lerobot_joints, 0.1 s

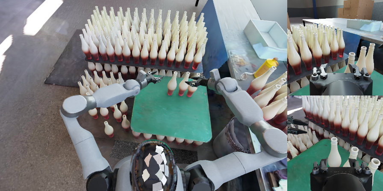R joints -109 -27 70 86 94 -29 -26, 645 -309 599, 64 46 -61, 58 -81 -1, 60. L joints 132 64 -90 -88 -115 3 -9, 698 -105 604, 68 -65 -35, -69 -72 0, 61. Camera -83 37 1473, 56 -2 -83, -1 -100 2
{"right_j1.pos": -108.7, "right_j2.pos": -27.1, "right_j3.pos": 69.8, "right_j4.pos": 86.0, "right_j5.pos": 93.8, "right_j6.pos": -28.7, "right_j7.pos": -25.7, "right_grip.pos": 59, "left_j1.pos": 132.1, "left_j2.pos": 64.3, "left_j3.pos": -90.4, "left_j4.pos": -87.6, "left_j5.pos": -115.3, "left_j6.pos": 2.5, "left_j7.pos": -8.7, "left_grip.pos": 60}

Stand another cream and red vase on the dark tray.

{"right_j1.pos": -108.4, "right_j2.pos": -27.6, "right_j3.pos": 67.5, "right_j4.pos": 81.9, "right_j5.pos": 93.3, "right_j6.pos": -27.0, "right_j7.pos": -28.4, "right_grip.pos": 60, "left_j1.pos": 132.9, "left_j2.pos": 67.4, "left_j3.pos": -91.2, "left_j4.pos": -84.7, "left_j5.pos": -115.4, "left_j6.pos": 2.7, "left_j7.pos": -7.7, "left_grip.pos": 60}
